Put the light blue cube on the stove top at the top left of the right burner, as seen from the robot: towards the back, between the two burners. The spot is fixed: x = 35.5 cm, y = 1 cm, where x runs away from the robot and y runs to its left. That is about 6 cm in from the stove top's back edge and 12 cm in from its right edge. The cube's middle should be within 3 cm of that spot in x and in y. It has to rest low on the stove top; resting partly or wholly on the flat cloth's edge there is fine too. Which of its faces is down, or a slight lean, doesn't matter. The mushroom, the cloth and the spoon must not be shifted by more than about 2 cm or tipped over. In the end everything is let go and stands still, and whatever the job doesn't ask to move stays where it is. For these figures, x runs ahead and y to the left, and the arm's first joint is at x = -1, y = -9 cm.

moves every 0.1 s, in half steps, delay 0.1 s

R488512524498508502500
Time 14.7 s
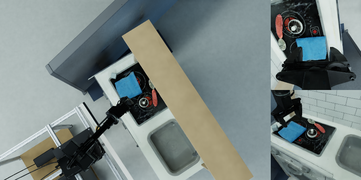C584 R489824267502598517405507470056

R473524550495514503500
R464530565493512503500
R464532569493510503500
R466532567493512503500
R464534567491512503500
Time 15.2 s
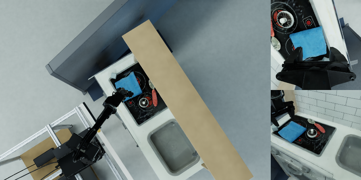C584 R482829278501599514401503486056

R464534567491514503500
R462536564491516505500
R471528548493510503500
R475528540491510503500
R479526539489516502500
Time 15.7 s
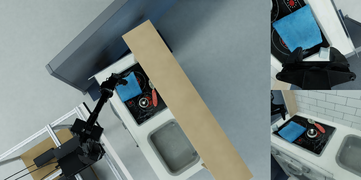C584 R476835291500599510400500500056

R480524533491512503500
R481522527493510503500
R484520522493512503500
R486520520493512503500
R489516516493510503500
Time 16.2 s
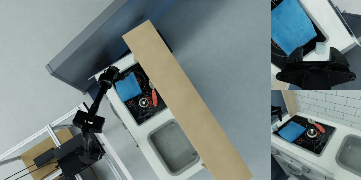C584 R472839299499600505401498515056

R490516512496504501500
R490516508
R490518508
R492518511
R492514511
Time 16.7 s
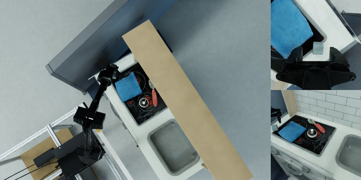C584 R470842301498600502402498519056

R493510507
R495506505
R495504505
R497502506
R497504504
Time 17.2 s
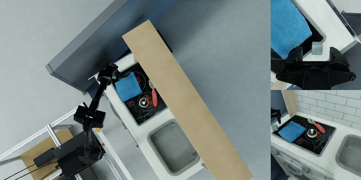C584 R470843302498600502402498519056

R495502503
hold
hold
hold
hold
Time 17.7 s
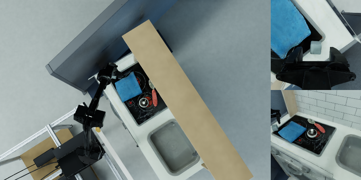C584 R469844303498600502402498518056

hold
R500510500
R501518504
R499520504
R499516504
R500514502
R500514502
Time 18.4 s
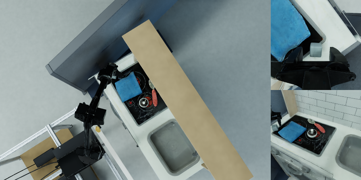C584 R469847303498600502402498518056

R500516500
R500514502
R500506502
hold
hold
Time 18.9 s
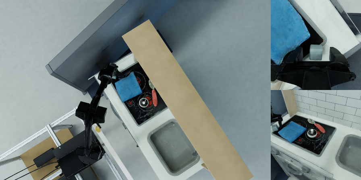C584 R469850303498600501402498518056

hold
R500500502502500500460
R500500502500500500460
R498500500500500500460
R500500498500500500475
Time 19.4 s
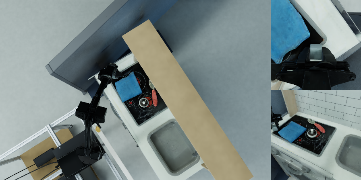C584 R469850303498600502402498518025

R500500498500500500475
R500502498500500500476
R502482498
R504460499
R511450494500514500490
R520444491500530500490
R517464493500520500490
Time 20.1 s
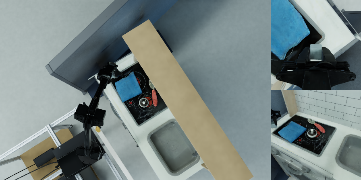C584 R469845304498600502402498521025

R513486496500506500490
R507496497
R502498498
R504496499
R502498498
hold
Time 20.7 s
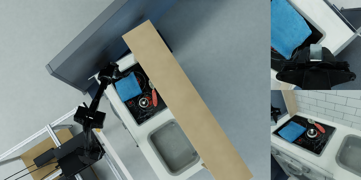C584 R470841303498600502404498529025

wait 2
R530494489502516500490
R555492475500530500490
R549494476500528500490
R551500474500528500490
R558502472500534500490
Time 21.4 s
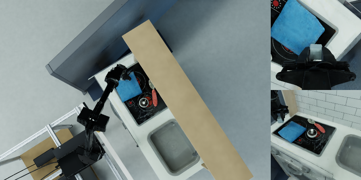C584 R480839301499600504410498544025

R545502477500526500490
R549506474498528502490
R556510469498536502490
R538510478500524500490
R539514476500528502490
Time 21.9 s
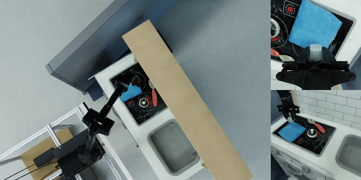C584 R491839296500600504424498565025

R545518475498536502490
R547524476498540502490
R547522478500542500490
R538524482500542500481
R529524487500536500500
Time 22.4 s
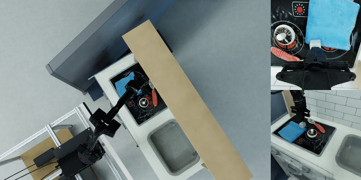C584 R501842292500600502445498583000

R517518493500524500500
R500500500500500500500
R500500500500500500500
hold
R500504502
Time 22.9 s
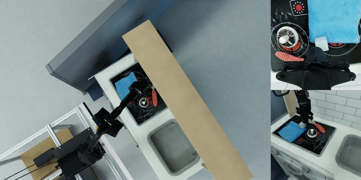C584 R505845291500600502460498592000

R495494503500490500540
R491484505500482500540
R485486505502478500540
R480490509502476500526
R479502506500476500513
R476510508500476500500
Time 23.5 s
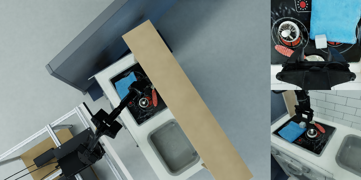C584 R505842292501600504449498586053

R479520504500484502500
R486526502
R490530498
R492530497
R490528496
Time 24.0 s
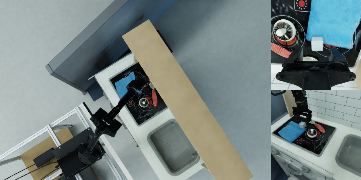C584 R503844293502600505442497581055

R490522498
R490520498
R490522498
R490524498
R490520498
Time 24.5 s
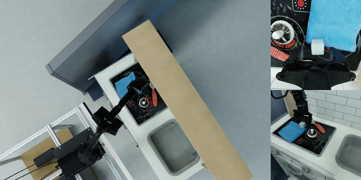C584 R503847293502600505442497581055

R490514498
R490510496
R490508498
R490508498
R490508498
R494506499
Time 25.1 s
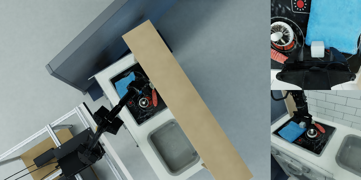C584 R503849292502600504441498581055

R496504501
hold
hold
hold
hold
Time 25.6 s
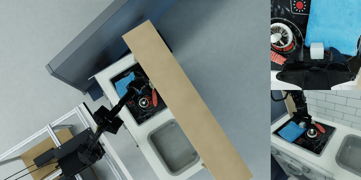C584 R502850292501600504441498581055

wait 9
R500500500500500500460
R500500500500502500460
R500500500500500500460
R500500500500500500475
R500500500500500500475
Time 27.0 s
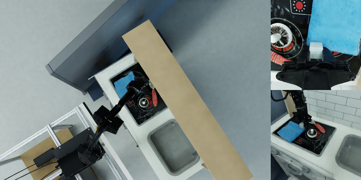C584 R502850292501600504441498581025

R500500500500500500475
R502486498
R505474497
R515468495500516500490
R524464490500532500490
R519474495500524498490
R513486496500510498490
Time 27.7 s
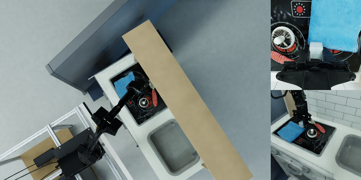C584 R502846291500600502448498585025

R508492499
R508492501
R508492501
R508492501
R504496499
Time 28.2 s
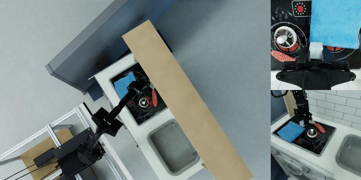C584 R503845291500600502450498587025

R502498500
hold
hold
R511504496500514500490
R520508491500528500490
R520518491500530500490
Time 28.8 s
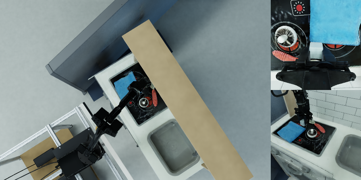C584 R504845292501600503456498590025

R514526492500526500490
R505528497500520500490
R504518501500512500490
R502516500
R502518500
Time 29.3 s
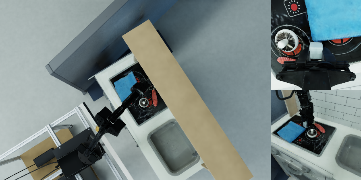C584 R507848291501600502473498596025

R500520500
R500520500
R500518500
R500512500
R500508500
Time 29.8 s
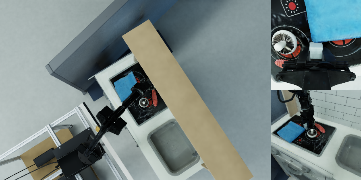C584 R507851291501600502474498596025

R500508500
R500508500
R500508500
R500508498
R498508498
R498506500
R498504498
R498504498
